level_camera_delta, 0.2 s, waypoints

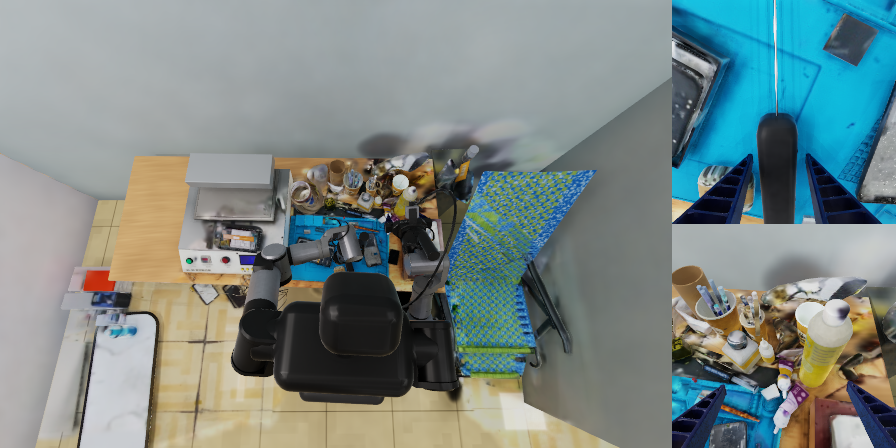R 244 1047 370, -10 57 82, 99 0 12, 103. L 40 1270 230, 0 100 0, 96 0 29, 48. Camera 1288, -1 95 30, 100 1 0

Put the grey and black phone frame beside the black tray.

R496508495487499497495 L499473501500500500501
